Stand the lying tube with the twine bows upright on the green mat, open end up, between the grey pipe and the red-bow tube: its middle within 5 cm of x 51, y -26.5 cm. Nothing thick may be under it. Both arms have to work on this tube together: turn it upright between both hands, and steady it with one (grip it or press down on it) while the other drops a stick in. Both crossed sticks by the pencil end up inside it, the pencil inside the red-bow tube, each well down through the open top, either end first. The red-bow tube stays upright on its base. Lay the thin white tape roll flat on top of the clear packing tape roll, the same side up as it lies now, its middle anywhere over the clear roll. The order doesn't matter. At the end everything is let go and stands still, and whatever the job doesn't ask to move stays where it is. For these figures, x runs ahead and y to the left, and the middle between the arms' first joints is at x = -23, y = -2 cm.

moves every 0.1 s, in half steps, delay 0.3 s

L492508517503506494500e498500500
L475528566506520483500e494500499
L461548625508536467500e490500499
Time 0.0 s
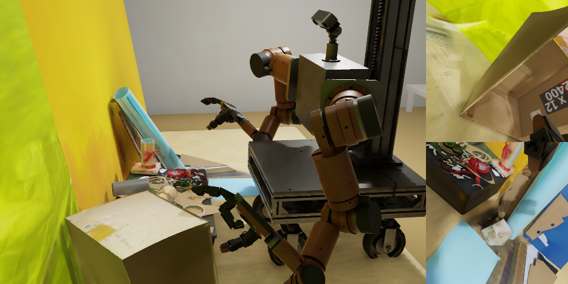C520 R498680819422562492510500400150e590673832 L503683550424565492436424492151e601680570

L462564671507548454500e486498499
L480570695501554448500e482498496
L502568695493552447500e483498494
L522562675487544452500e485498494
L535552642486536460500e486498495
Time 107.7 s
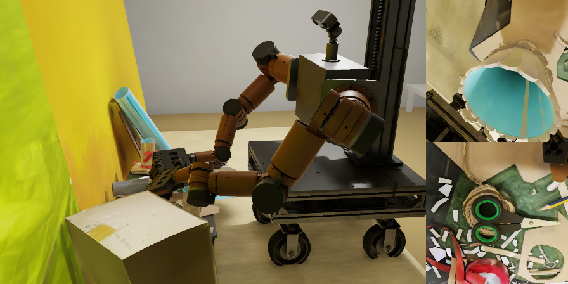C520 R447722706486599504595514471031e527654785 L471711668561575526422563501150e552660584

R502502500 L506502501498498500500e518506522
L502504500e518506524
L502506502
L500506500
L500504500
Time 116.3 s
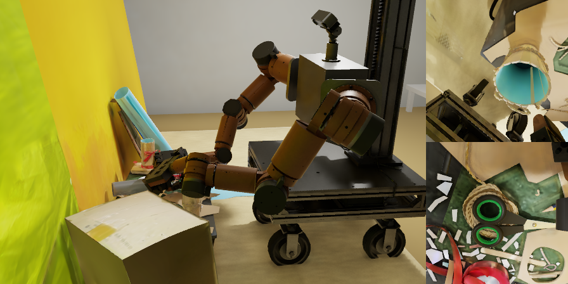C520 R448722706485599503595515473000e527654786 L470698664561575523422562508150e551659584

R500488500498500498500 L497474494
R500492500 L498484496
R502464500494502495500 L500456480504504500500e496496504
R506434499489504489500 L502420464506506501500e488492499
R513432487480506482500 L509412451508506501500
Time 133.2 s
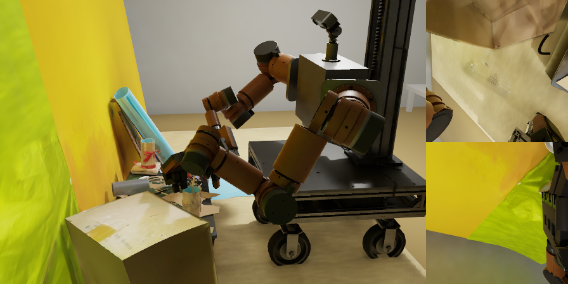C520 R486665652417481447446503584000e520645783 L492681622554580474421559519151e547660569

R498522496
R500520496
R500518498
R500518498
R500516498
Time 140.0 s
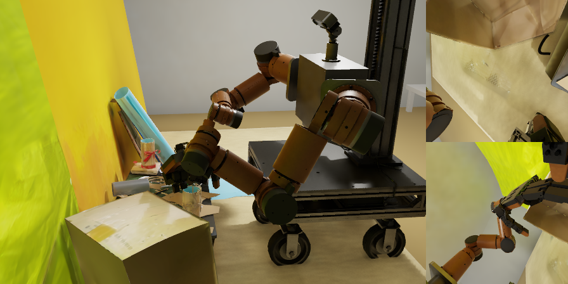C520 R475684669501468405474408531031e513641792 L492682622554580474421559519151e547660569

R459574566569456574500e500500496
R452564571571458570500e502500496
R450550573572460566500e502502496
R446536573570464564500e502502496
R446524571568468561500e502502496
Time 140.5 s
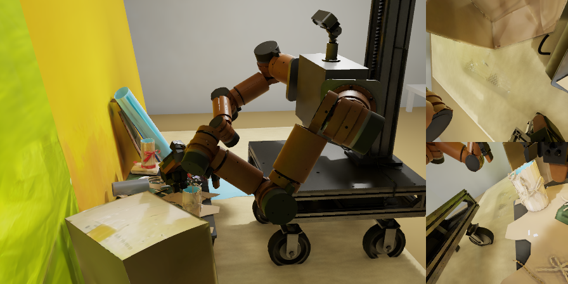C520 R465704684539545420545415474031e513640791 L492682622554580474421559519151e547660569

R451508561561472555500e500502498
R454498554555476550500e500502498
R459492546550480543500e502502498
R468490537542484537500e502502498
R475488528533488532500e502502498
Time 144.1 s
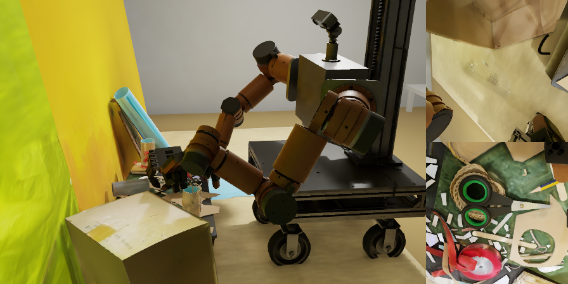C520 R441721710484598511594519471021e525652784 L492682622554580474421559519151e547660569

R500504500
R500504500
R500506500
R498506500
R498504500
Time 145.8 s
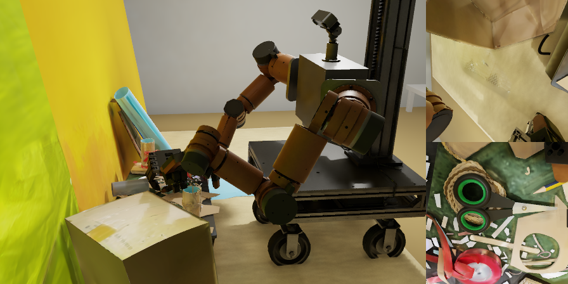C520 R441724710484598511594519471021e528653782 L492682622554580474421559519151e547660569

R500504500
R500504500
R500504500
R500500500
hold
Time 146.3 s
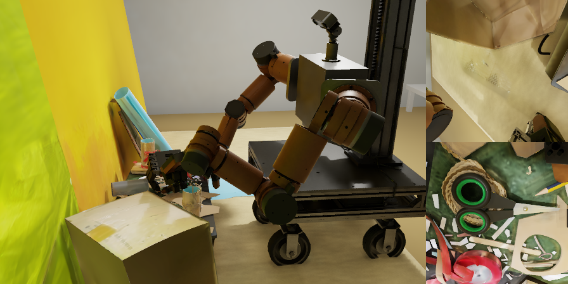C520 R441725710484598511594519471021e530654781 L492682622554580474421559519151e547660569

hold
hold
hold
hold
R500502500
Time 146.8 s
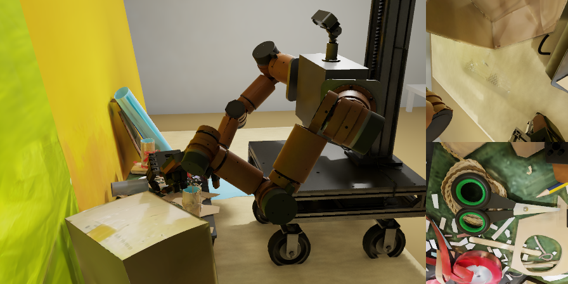C520 R441725710484598511594519471021e530654781 L492682622554580474421559519151e547660569

R500504498
R502504498
R500500500
R500500500
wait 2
R502502500498500496500
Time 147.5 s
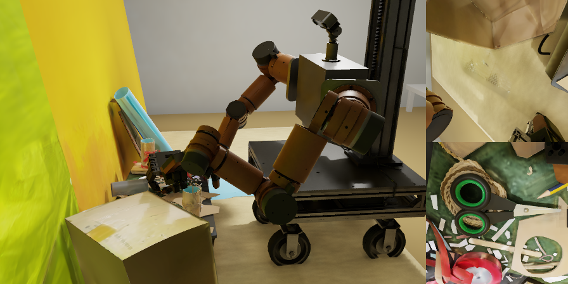C520 R441726709484598511594519471021e531654781 L492682622554580474421559519151e547660569

R504502498497500492500
R502502498497500492480
R502502498499500494480
R502502500499500494500
R500502500497500490500
R500504500495500487500
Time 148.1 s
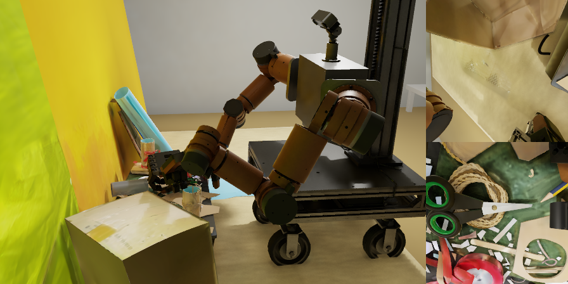C520 R442726709489599509595513471001e528653783 L492682622554580474421559519151e547660569

R500500500500500500500
R500500500500500500500
R502502498
hold
hold
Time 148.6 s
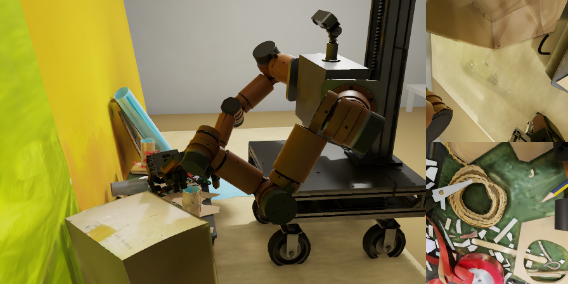C520 R442727709495600508595507471000e525651784 L492682622554580474421559519151e547660569

hold
R500492500
R500484500
R497484494502502502517
R495488487501502506517
R497494488502500504509
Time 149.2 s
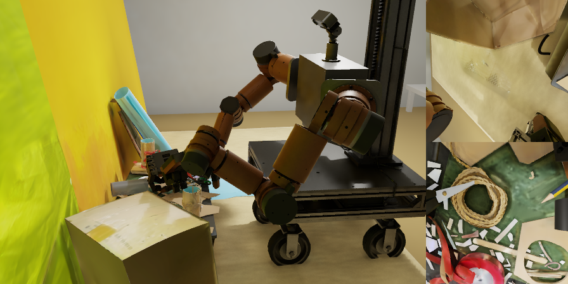C520 R442726709496600507595506471000e524651785 L492682622554580474421559519151e547660569

R499500494
R498500496500500502500
R498502496
R498502496502502502500e520510486
R498500496e522510484
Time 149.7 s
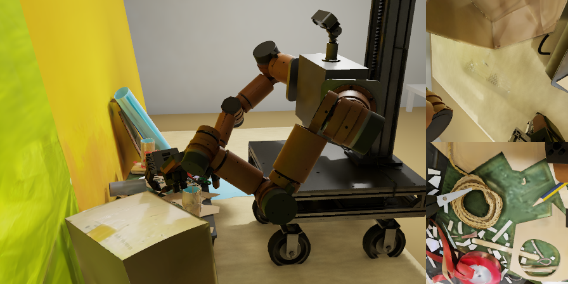C520 R441724707493599509595509470017e526651782 L492682622554580474421559519151e547660569

R501502494500500502500
hold
hold
hold
hold
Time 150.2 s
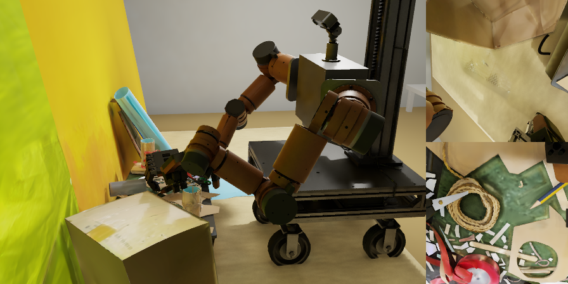C520 R441724706491599509594511469017e530653779 L492682622554580474421559519151e547660569

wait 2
R500502500
R500504502
R500504502
R500504502
R502504500
R500504500
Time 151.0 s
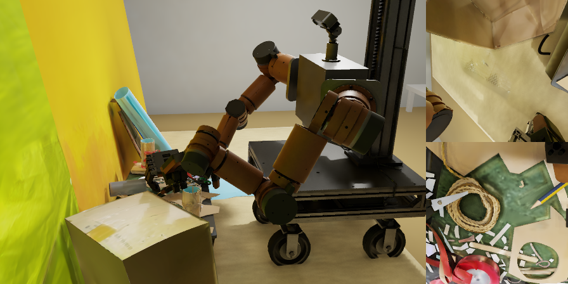C520 R441724706491599509594511469017e530653779 L492682622554580474421559519151e547660569

R500506500
hold
hold
R500504500
R500504500
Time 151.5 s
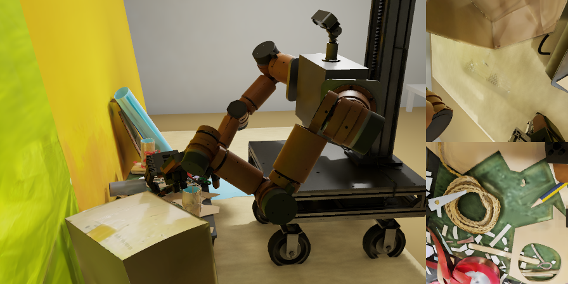C520 R441726706491599509594511469017e532654778 L492682622554580474421559519151e547660569

R500504500
R500500500
R500500500
hold
hold
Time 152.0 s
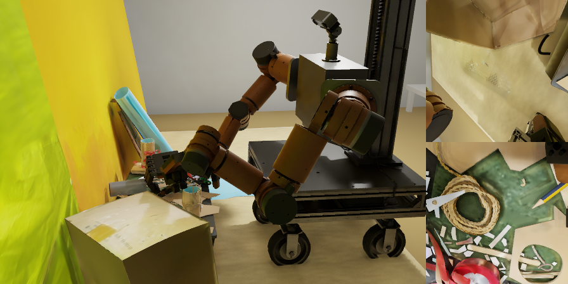C520 R441726706491599509594512469017e534654777 L492682622554580474421559519151e547660569

hold
hold
R502502500498500496500
R504502500497500492500
R502500500497500494500
R500500500499500494500
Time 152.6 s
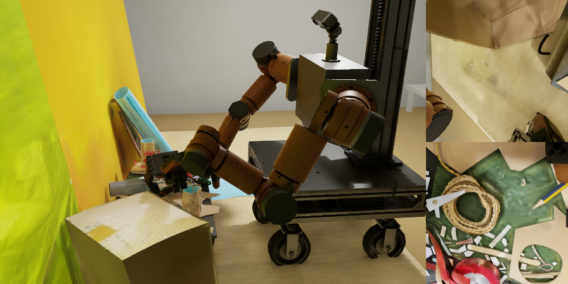C520 R441726706491599509595511469017e533654778 L492682622554580474421559519151e547660569

R502502500499500492500
R500502500497500494500
R500502500497500494500
R500502500497500494500
R498502500497500494500
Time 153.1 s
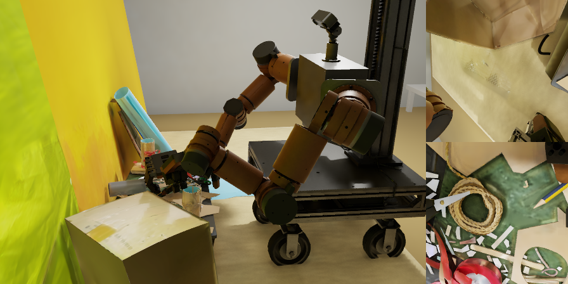C520 R442727706498600507595504469017e528652781 L492682622554580474421559519151e547660569

hold
hold
hold
hold
hold
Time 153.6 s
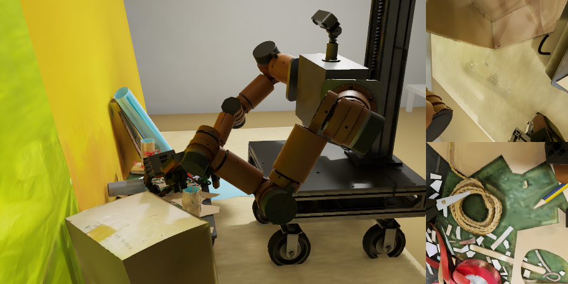C520 R441727706503600505595499469017e526651783 L492682622554580474421559519151e547660569

R500500500500500500483
R500500500500500500483
hold
hold
hold
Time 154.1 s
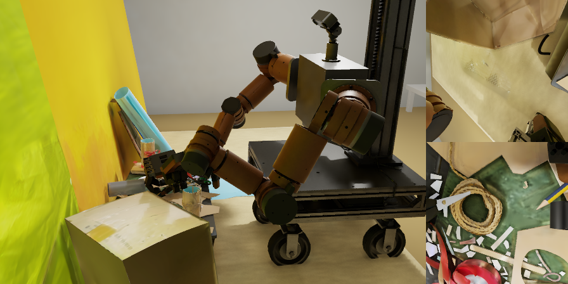C520 R442727706503600505595499470001e526651783 L492682622554580474421559519151e547660569

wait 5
R502494500
R504488500
R506482501
R506478501
R504480500
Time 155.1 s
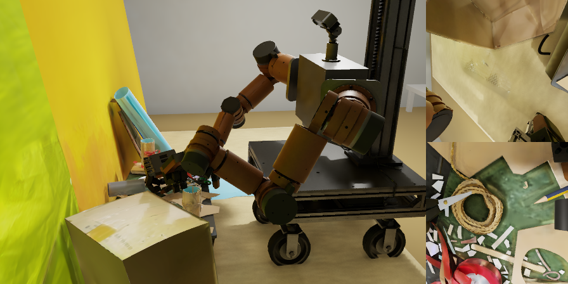C520 R442726706503600505595499469000e525651783 L492682622554580474421559519151e547660569

R504482500
R502488500
R500496500
hold
hold
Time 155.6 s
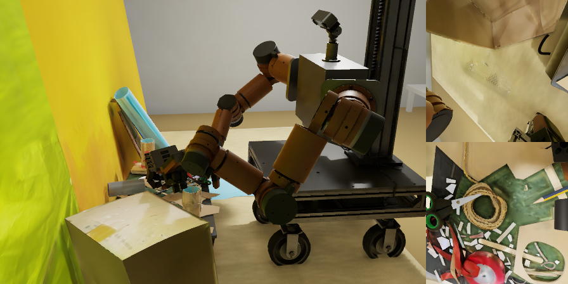C520 R443721706503600505595499469000e521649787 L492682622554580474421559519151e547660569

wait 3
R497500506502502504517
R497500510503502508517
R497502510503502508510
R497502510503504506500
R497502510503502506500
R497502508503502506500
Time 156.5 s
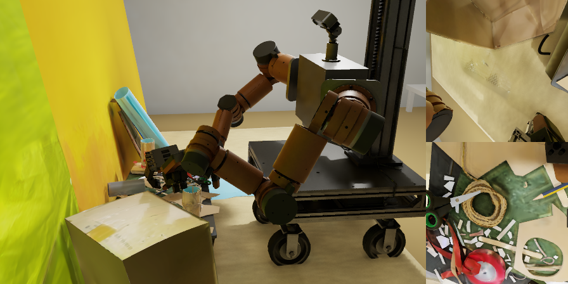C520 R442721708499600506595503468018e522649787 L492682622554580474421559519151e547660569

R497500506
R500502502
R498502504502500504500
R497502506
R499504506502502504500
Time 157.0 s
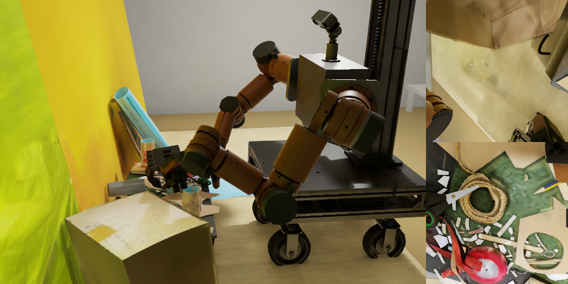C520 R442721710494599509594508466018e524651785 L492682622554580474421559519151e547660569

R497504506e515510493
R500502502502502502500
R500502504
R500502502500500502500
R498502504502500504500
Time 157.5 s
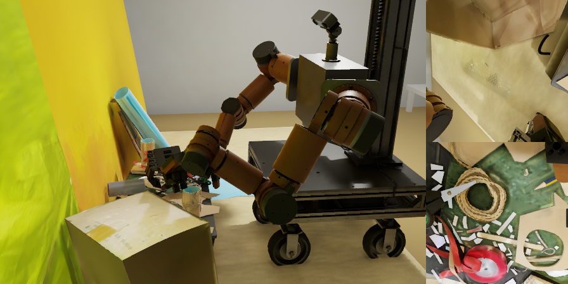C520 R441722711491599510593512466018e526652785 L492682622554580474421559519151e547660569

R497502506
R500502504500502502500
R500502502500502502500
R500504500
R500506500
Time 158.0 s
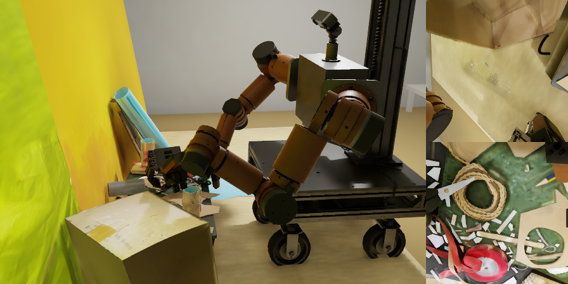C520 R441722712489599511592515465018e528653784 L492682622554580474421559519151e547660569

R500504500
hold
hold
hold
hold
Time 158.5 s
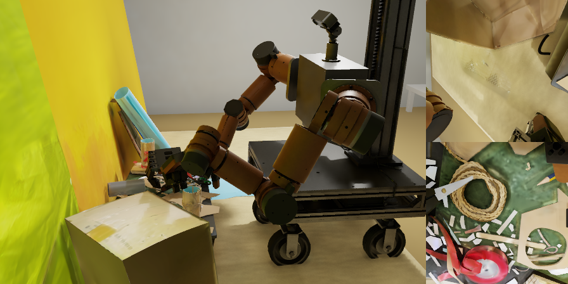C520 R440723712488599511592515464018e529654783 L492682622554580474421559519151e547660569

hold
R500504500
R500506500
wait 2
R500502500
R500504500
R500500500
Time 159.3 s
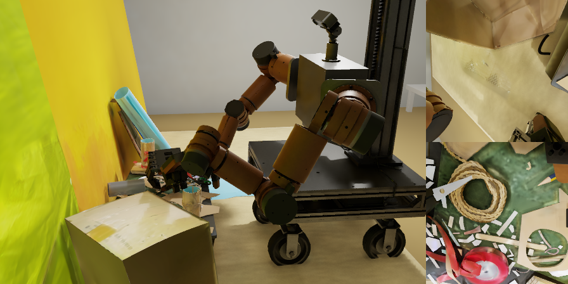C520 R440724712488599511592515464018e530654782 L492682622554580474421559519151e547660569

R500500500
hold
hold
hold
hold
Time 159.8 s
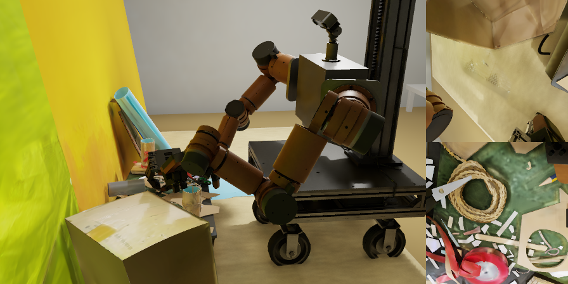C520 R440724712488599511592515464017e530654782 L492682622554580474421559519151e547660569

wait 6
R504500502
R505500507500498500500
R507500509500496500500
R507500511500494500500
R505500509
R503500508
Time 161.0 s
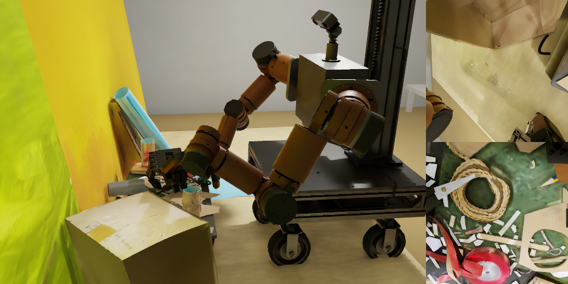C520 R442724713488599511593515466017e529654784 L492682622554580474421559519151e547660569

R505500507500498500500
R505500507
R505502507500496500500
R506502505
R503500506
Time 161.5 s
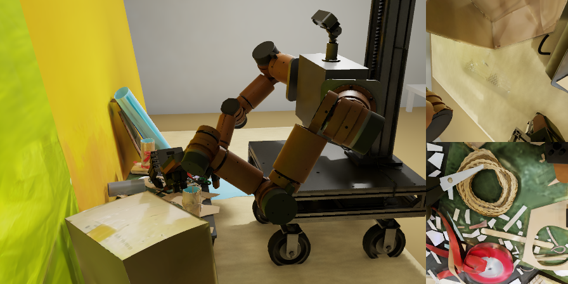C520 R443724715488599511594515468017e525654789 L492682622554580474421559519151e547660569

R503500506500498500500
R504500504
R504500504
R504500504500498500500
R502500504
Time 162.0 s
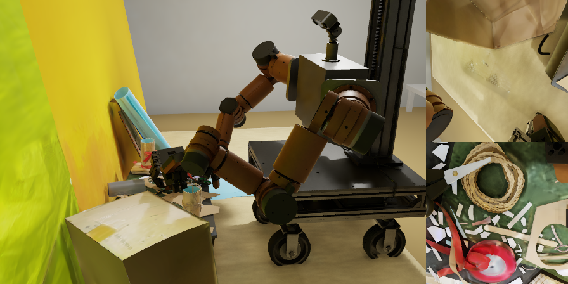C520 R445725716487599510594515471017e524654793 L492682622554580474421559519151e547660569

R502500504
R504500502500498500500
R504500502
R502500504
R502500504500498500500
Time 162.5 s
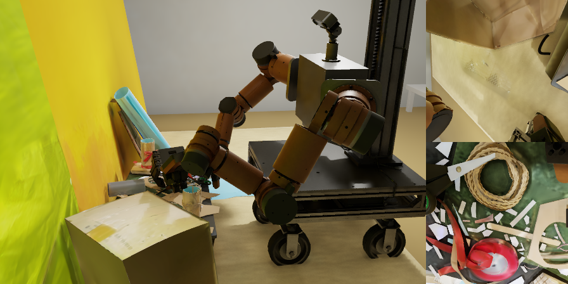C520 R445725717487599510595515472017e523654794 L492682622554580474421559519151e547660569

R504498504
R504498504
R502500502500498500500
R502500502
hold
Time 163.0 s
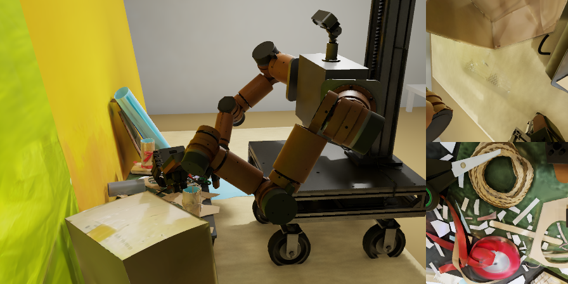C520 R446725718487599510595515473017e522653797 L492682622554580474421559519151e547660569

hold
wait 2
R500492500500500500493
R500484500500500500493
R493490489498502496500
R488498481497504490500
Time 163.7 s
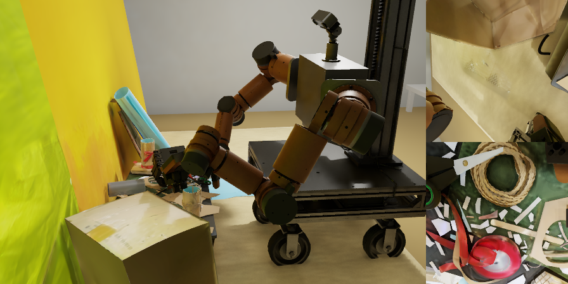C520 R447724719487599510595515474014e521653797 L492682622554580474421559519151e547660569

R488498479497504490500
R490498481497504490500
R492498483497504492500
R492498485497504494500
R495498491
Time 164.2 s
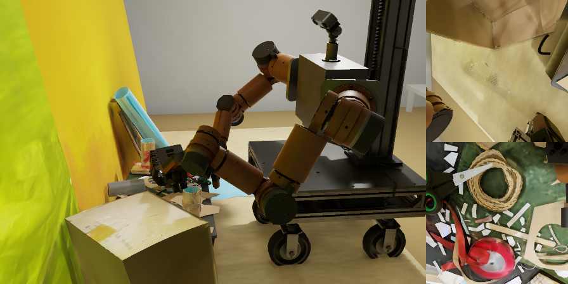C520 R445723715494599509595508471010e520651795 L492682622554580474421559519151e547660569

R497500494498502496500
R495504491499502494500
R493502489499502494500
R495502489
R495502491498502496500
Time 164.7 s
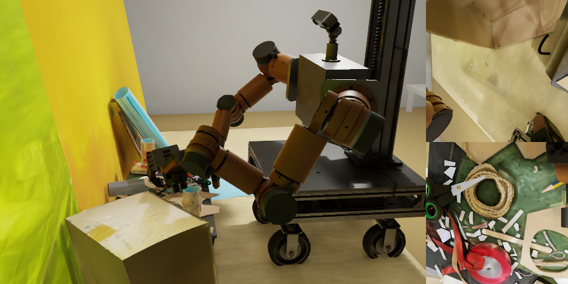C520 R443723713500600507595502469010e521650792 L492682622554580474421559519151e547660569

R497502494
R497500494500502496500e511506489
R497502494e511506489
R499502494498502496500
R497502494
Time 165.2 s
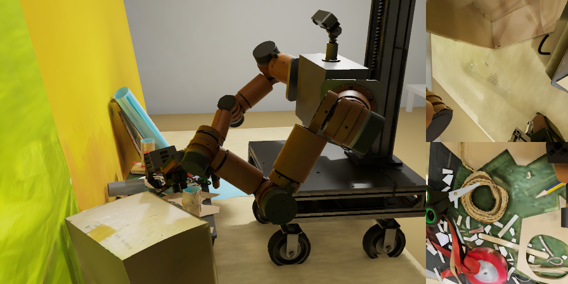C520 R441724710504600506594498467010e522650788 L492682622554580474421559519151e547660569

R497502494498502498500
R498500496
R498500496
R498500496498500498500
R498500496
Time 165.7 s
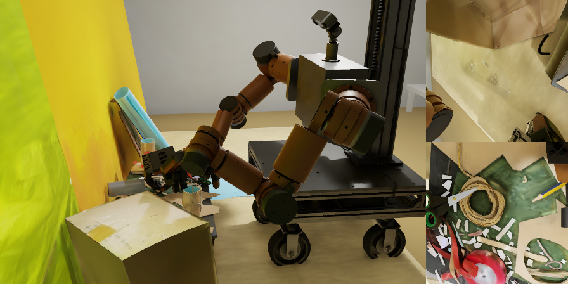C520 R441724709507600505594495466011e524650785 L492682622554580474421559519151e547660569

R496502498500502498500
R496502496
R499500494498500498500
hold
R498502500
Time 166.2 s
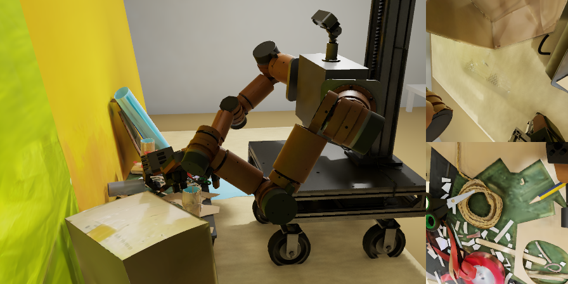C520 R440725708509599505593493465011e524650784 L492682622554580474421559519151e547660569

R500504500
hold
hold
hold
hold
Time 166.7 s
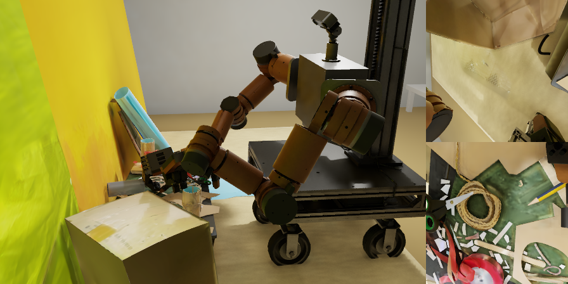C520 R440725707510599504593492465010e525650783 L492682622554580474421559519151e547660569

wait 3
R500500502502502502500
R502500504
R504500502502500504500
R502500504503500506500
R501500506503500506500
R501500506
R502500504502502504500
